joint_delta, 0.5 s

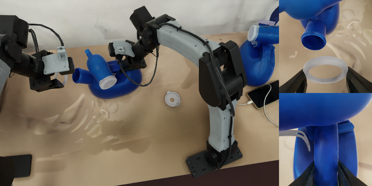R joints 13 118 95 -52 -40 -68, 413 -106 118, 6 67 -74, 100 -7 2, 31. L joints -20 118 121 -79 20 77, 396 104 202, 10 -39 -91, -98 13 -16, 56. Camera 3 1 803, 38 -17 -91, -36 -93 3

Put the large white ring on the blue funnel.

R500501496506505510469 L517561523538557623459
